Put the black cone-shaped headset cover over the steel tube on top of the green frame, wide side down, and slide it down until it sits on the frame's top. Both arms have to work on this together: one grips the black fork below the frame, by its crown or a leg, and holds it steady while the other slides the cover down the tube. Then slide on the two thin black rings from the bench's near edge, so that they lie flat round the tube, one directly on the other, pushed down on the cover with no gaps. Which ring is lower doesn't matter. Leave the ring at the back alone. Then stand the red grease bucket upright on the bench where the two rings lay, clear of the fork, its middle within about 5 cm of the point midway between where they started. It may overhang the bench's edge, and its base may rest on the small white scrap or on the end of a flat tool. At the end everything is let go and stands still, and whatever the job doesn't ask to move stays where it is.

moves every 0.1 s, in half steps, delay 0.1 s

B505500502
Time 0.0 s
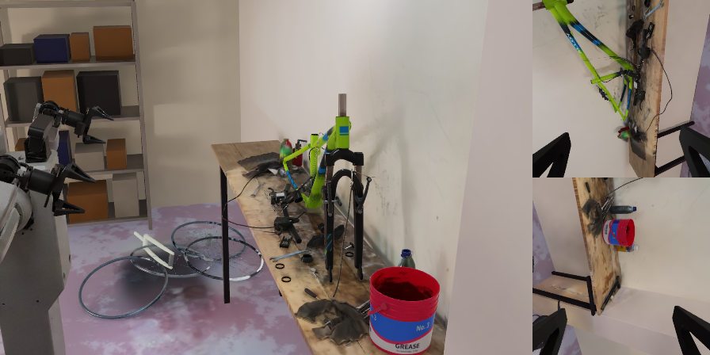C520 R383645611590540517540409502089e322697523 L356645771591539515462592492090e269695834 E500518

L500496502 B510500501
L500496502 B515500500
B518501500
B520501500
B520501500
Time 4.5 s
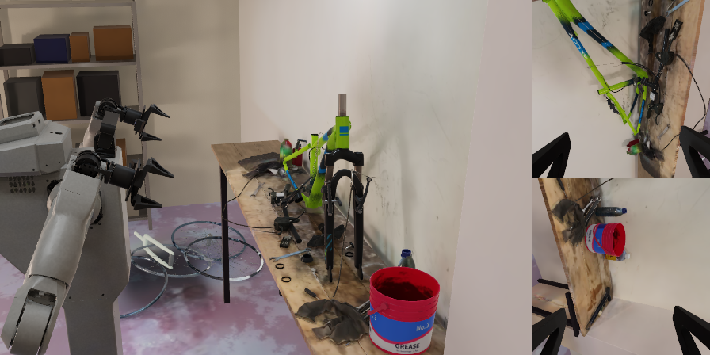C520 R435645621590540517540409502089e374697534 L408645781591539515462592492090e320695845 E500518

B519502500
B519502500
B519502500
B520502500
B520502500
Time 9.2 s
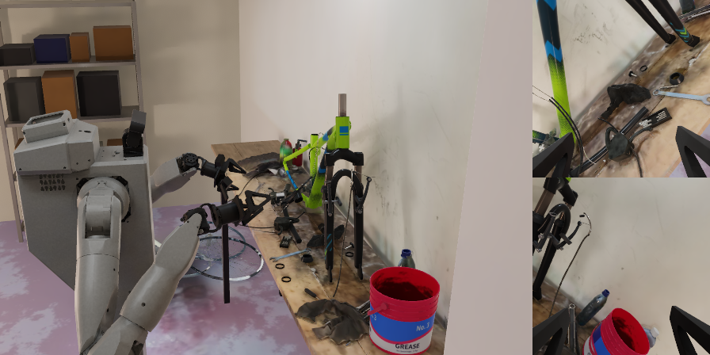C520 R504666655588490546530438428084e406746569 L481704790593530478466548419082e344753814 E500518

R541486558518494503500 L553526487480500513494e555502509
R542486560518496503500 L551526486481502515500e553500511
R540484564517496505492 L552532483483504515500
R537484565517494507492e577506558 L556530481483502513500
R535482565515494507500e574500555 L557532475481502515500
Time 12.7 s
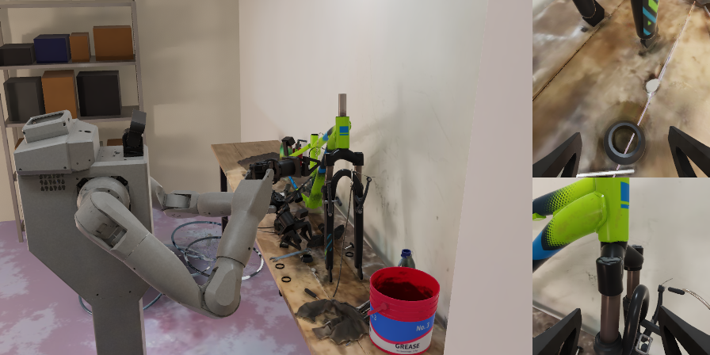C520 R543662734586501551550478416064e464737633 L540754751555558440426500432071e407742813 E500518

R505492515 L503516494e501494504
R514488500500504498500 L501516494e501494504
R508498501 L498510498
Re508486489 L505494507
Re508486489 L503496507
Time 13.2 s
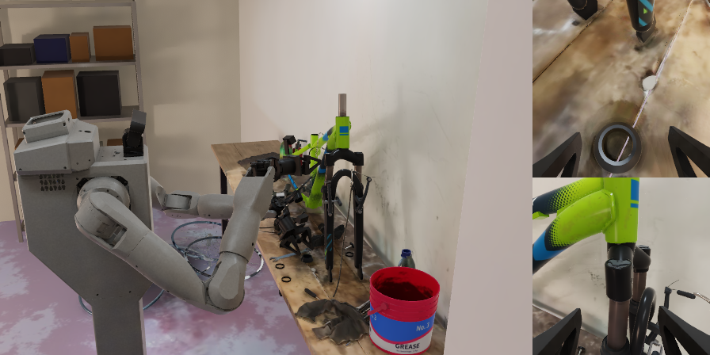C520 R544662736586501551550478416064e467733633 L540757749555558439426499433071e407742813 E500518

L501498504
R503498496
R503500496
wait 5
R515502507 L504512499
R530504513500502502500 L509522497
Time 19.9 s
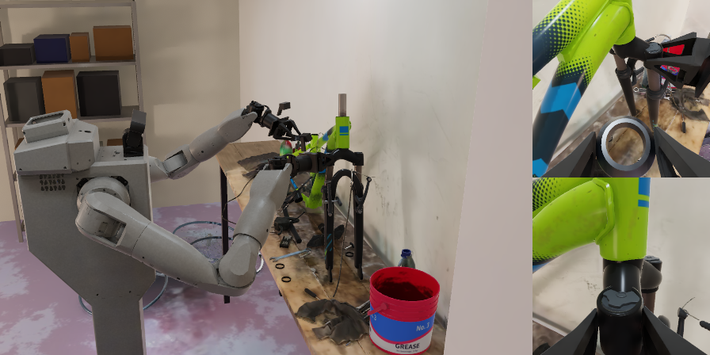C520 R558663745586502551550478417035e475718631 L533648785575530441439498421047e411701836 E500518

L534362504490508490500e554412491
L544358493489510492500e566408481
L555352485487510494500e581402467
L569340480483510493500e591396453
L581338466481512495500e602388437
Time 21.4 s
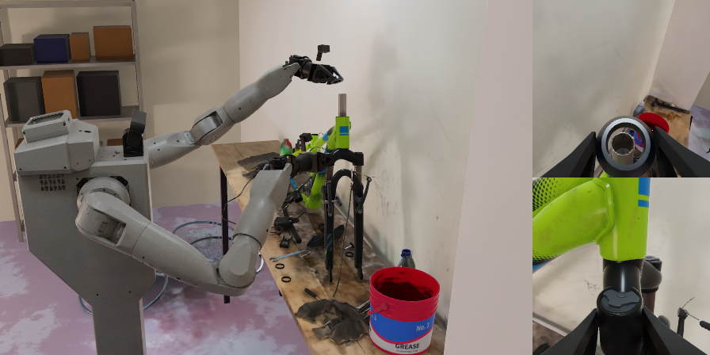C520 R558663745586502551550478417035e475718631 L566597772566509425427482434047e445659811 E500518

L503508492
L503514492
L501516492e489500514
L503518492e487498516
L500512498
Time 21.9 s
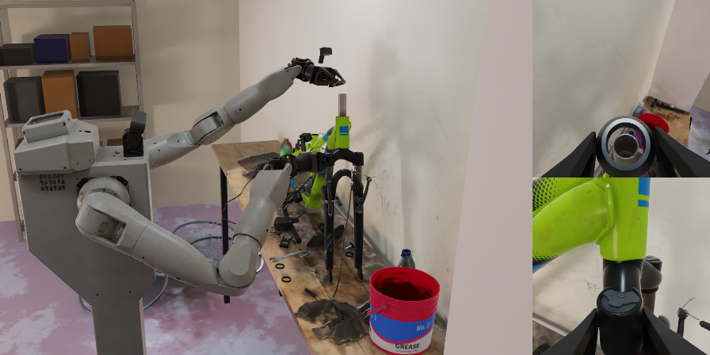C520 R558663745586502551550478417035e475718631 L568602770565511425427482434047e445659812 E500518

L495494503
L494492501
hold
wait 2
L501504496
L501512492
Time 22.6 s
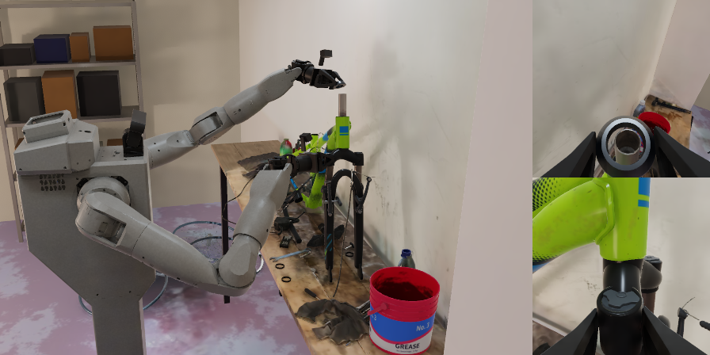C520 R558663745586502551550478417035e475718631 L567601770566509425427483434047e444660813 E500518

L502514488498500500500
L504520489
L506524489e492504511
L506522489e490500512
L503518494
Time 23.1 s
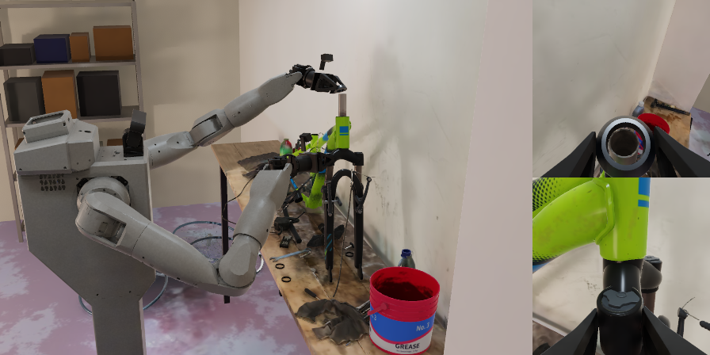C520 R558663745586502551550478417035e475718631 L569607767565510425427481434047e443662814 E500518

L497500493498498498500
L499508492
L501518492
L507524493
L507520493e493494507
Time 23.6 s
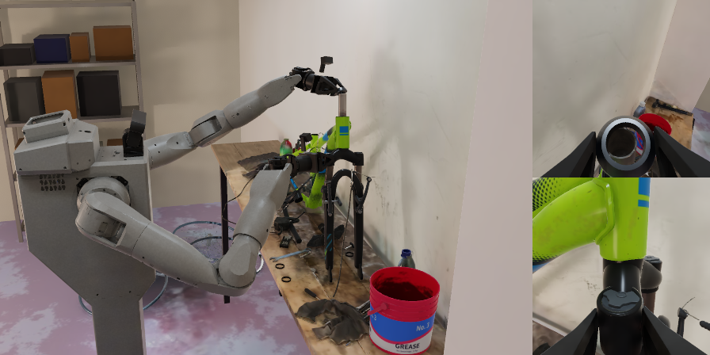C520 R558663745586502551550478417035e475718631 L569607765566507426427482434047e442662815 E500518

L508512489e495486503
L508508489
L508504491505500505500
L506506487507502505500
L506508491514502511500
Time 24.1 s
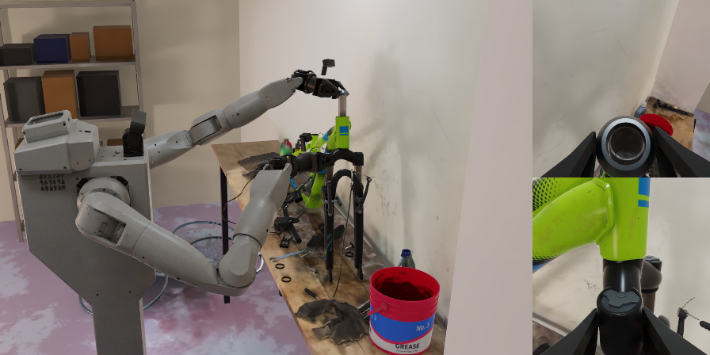C520 R558663745586502551550478417035e475718631 L570608764566509425427482434047e442659814 E500518

L504504490518504515500
L505504493521504518500
L503500494521504518500e505430472
L503494494520502516500e503430472
L501488496518502515500
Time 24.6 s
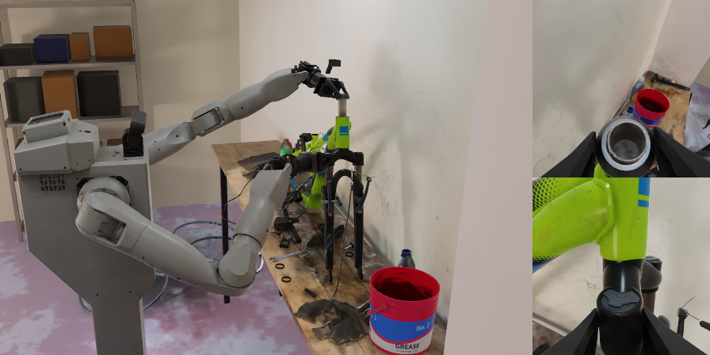C520 R558663745586502551550478417035e475718631 L570613763559532425427481434047e444650810 E500518

L498486498511500508500
L499496496
L497508493
L497520493e490498512
L499526492e490496512
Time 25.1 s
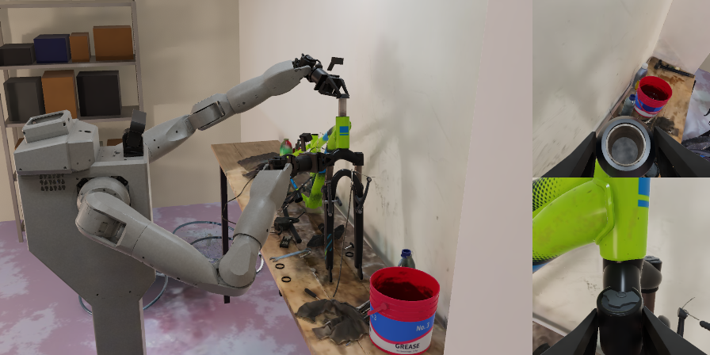C520 R558663745586502551550478416035e476718631 L570612763558537428428481433047e444644808 E500518

L497518493
L499510496
L499514496
L499516494
L499524494e492498509
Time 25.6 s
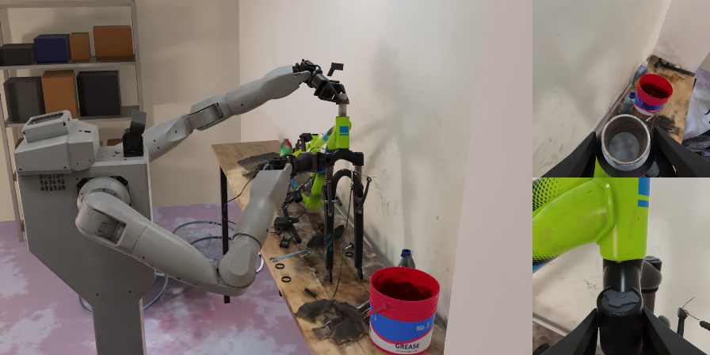C520 R558663745586502551550478416035e475718631 L570616762558538428428482433047e442645810 E500518

L499526492e492496509
L499518494
L499508494
L499514496
L497518493
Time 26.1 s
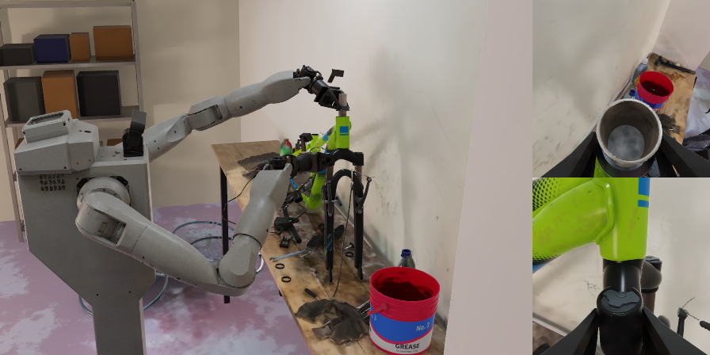C520 R558663745586502551550478416035e475718631 L570621760558538428428482433047e441646812 E500518

L499522492e493496507
L499524492e493492505
L499518494
L499500496
L499506496
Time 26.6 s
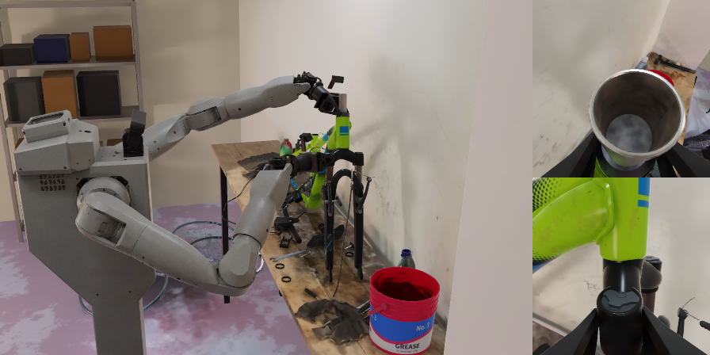C520 R558663745586502551550478416035e475718631 L570627759558537427428481433047e439646814 E500518

L499512496
L499510496
L499512494
L499518494e498496502
L499516494e498496502
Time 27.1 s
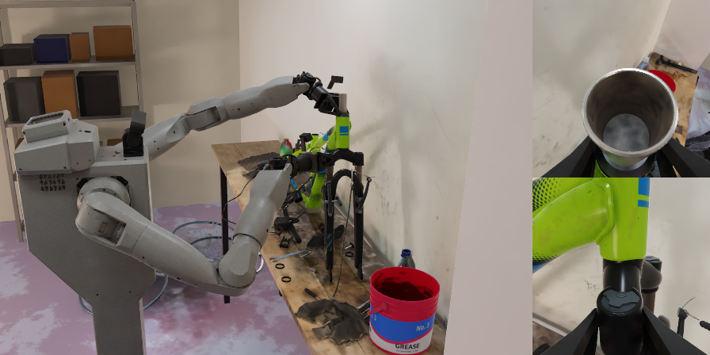C520 R558663745586502551550478416035e475718631 L570626759559536427428482433047e439646815 E500518

L499512494
L499512496
L499512496
L499512496
L501512496
L501512496
L501510496
L501510496
L500500498504502503520
L498492500502502502520
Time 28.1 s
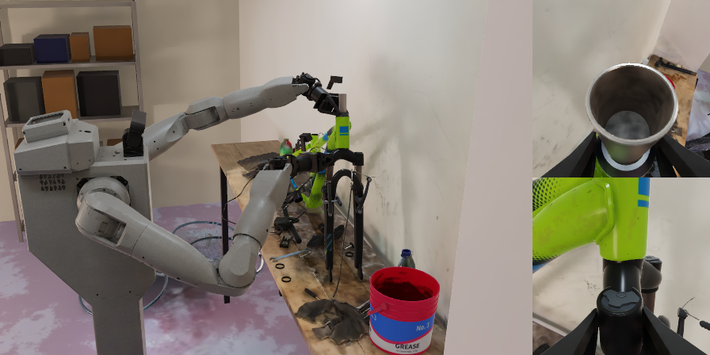C520 R558663745586502551550478416035e475718631 L570628759558537428428482433053e438646815 E500518

L500488500500500500513
L500478502
L481478525
L463478546
L448480562497498493500
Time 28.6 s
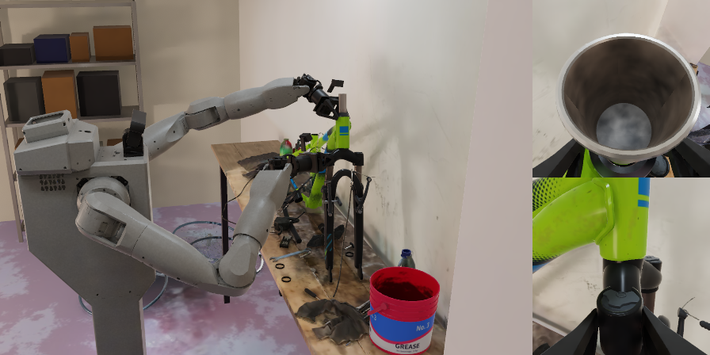C520 R558663745586502551550478416035e475718631 L568630759556540428428482433065e436646818 E500518

L441486569499496494500
L442490567499496494500
L464486542
L462494534501496494500
L450506528503494492500
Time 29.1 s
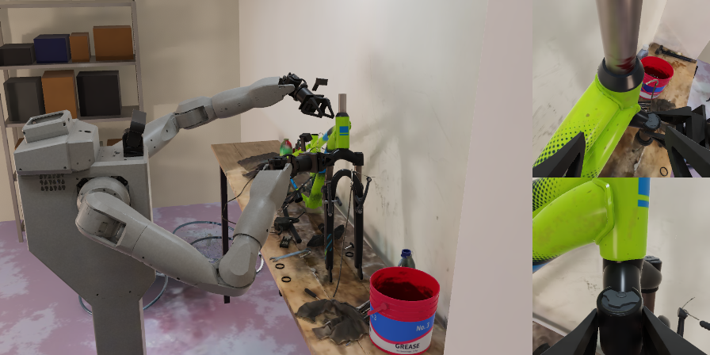C520 R558663745586502551550478416035e475718631 L557632772560541431430484430065e423649830 E500518

L437512525504496490500
L458502533499494492500
L461506538501492494500
L452514532503494492500
L437522525503496492500
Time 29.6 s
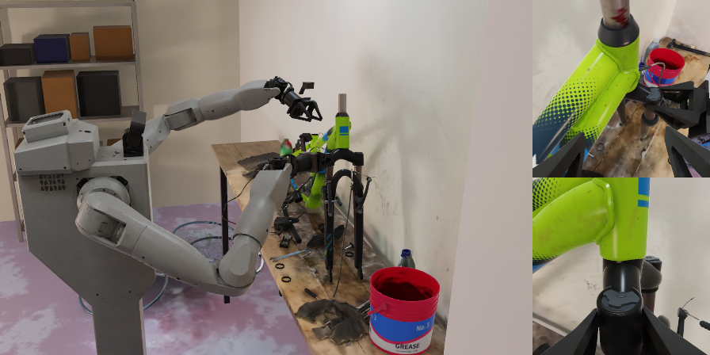C520 R558663745586502551550478416035e475718631 L544637777564542435432491427065e411653839 E500518

L461512526501496494500
L467520529501494494500
L461530524503492492500
L447544513503494494500
L466526518501494496500
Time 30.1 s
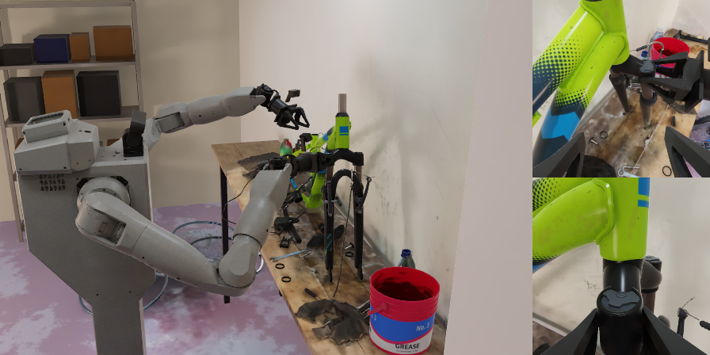C520 R558663745586502551550478416035e475718631 L533647779568542440435497424065e400658845 E500518

L475530516500494498500
L474540510500492498500
L464554496500496498500
L478536500
L487538504500494500500
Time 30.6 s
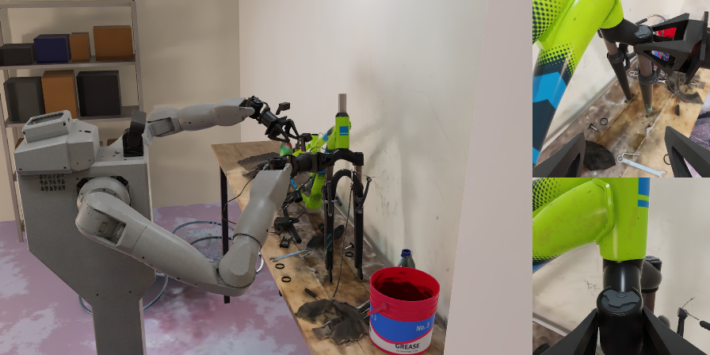C520 R558663745586502551550478416035e475718631 L526660781570545444438498421065e391664849 E500518

L488542498500492500500
L481556482e483534507
L488540490498498502500e489528504
L492550497500494502500
L489562494500494502500
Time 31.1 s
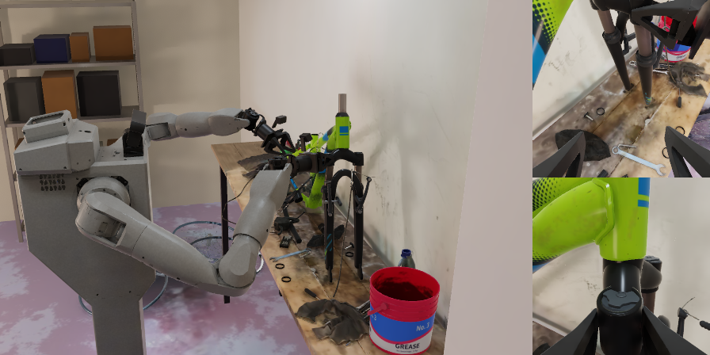C520 R558663745586502551550478416035e475718631 L524671779572547449442499418065e387669850 E500518

L486564487500496500500
L491540492
L493536493498496502500
L492540490498494500500
L488556486500494500500
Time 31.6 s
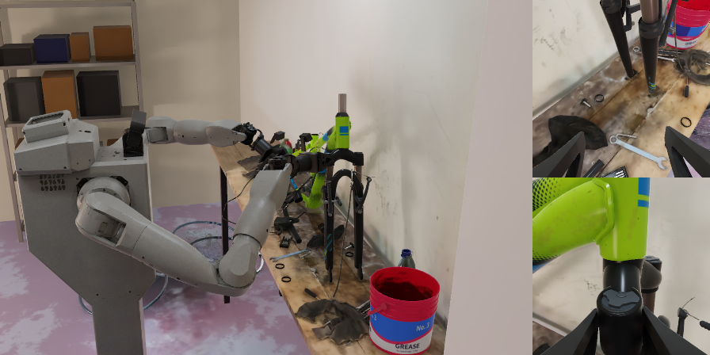C520 R558663745586502551550478416035e475718631 L521685776573549452445500416065e385673851 E500518

L490544490e494524501
L492542488498496502500e498526500
L495548483498494502500
L490568474499494504500
L493544481
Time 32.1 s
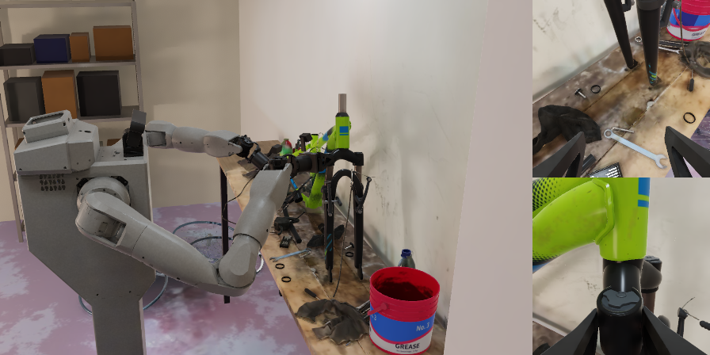C520 R558663745586502551550478416035e475718631 L518700772574552457449500414065e385677850 E500518

L497532473498498500500
L500534465498496498500
L498546455498496500500
L496538467e515524495
L498532465498498502500e519528493
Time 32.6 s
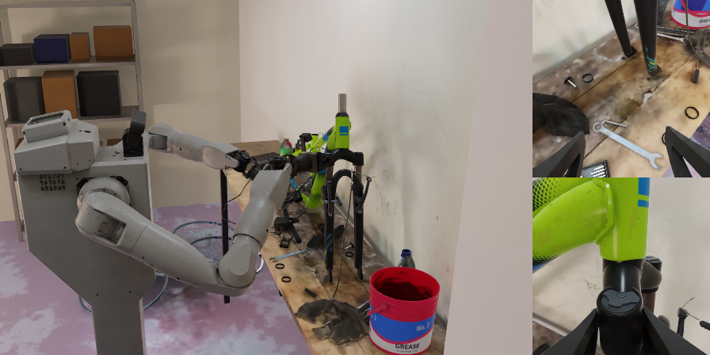C520 R558663745586502551550478416035e475718631 L517712763574554459451500413065e389681849 E500518

L501536458498494502500
L499554445497494504500
L498532453
L502524454
L506522452498496498500
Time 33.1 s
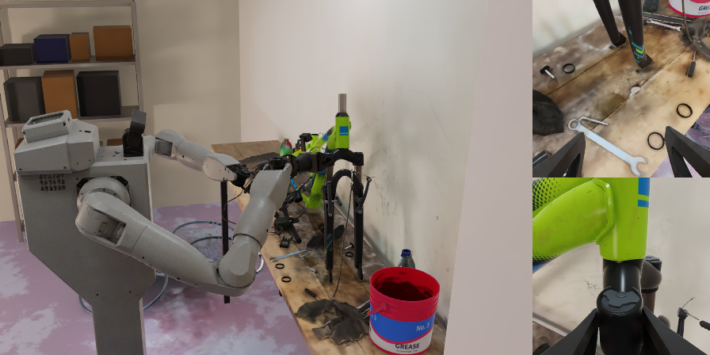C520 R558663745586502551550478416035e475718631 L516722754574555461454499411065e395686847 E500518

L508530444500494500500
L503524450
L501522449496500501496e532534481
L507522450e534542478
L505540438498494502500
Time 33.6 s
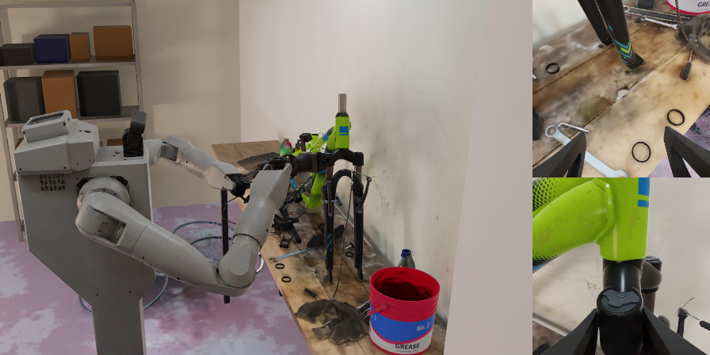C520 R558663745586502551550478416035e475718631 L517727743576555464457501410062e403691843 E500518

L499536447
L503524448
L510520453496496499500
L510530441498494500500
L504524452e531536471
